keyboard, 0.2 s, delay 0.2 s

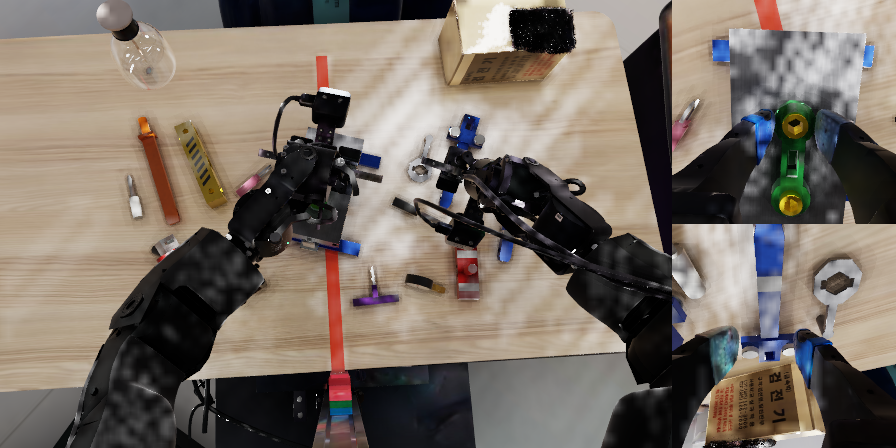R 201 689 234, -3 91 41, -95 -15 26, 35. L -7 667 244, 10 92 39, 97 -1 -22, 27. Camera 750, 1 98 22, 100 -1 0

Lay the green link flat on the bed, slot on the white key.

R> x1 L> f1 x27
